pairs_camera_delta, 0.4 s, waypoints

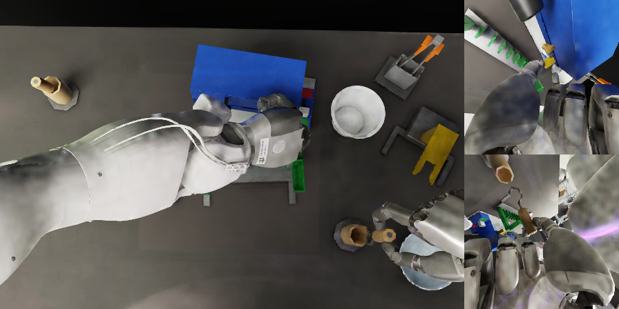R 225 121 651, -56 20 81, 20 97 -10, 16, tips -49 -75 197, -47 -98 196, -29 -70 100, -9 -76 95, 8 -85 85. L 84 -47 756, 15 -37 92, 96 -17 -23, 29, tips -46 78 194, -44 115 194, -23 78 97, -4 79 91, 17 85 83. Camera 866, -1 -16 -99

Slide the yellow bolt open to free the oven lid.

R: position x=+0 y=+0 z=+0 grip=-16 thumb thumb_x=+0 thumb_y=+0 thumb_z=+0 index index_x=+0 index_y=+0 index_z=+0 | L: position x=+0 y=-1 z=+8 rotation rx=+0.3 ry=-0.1 rz=+0.1 grip=+7 thumb thumb_x=-1 thumb_y=-2 thumb_z=+1 index index_x=-1 index_y=+1 index_z=+0
